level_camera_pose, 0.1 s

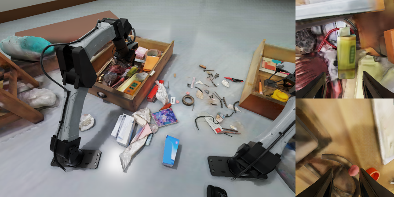R 759 512 468, 29 92 26, 77 -39 50, 38. L -131 447 605, 11 96 26, 89 2 -45, 51. Camera 557, -3 80 60, 100 4 0
R690628367529592526577461550038 L467612401511596526589502455051

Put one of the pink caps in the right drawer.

R683611372533588533570453554043 L462605398511596527589503455052
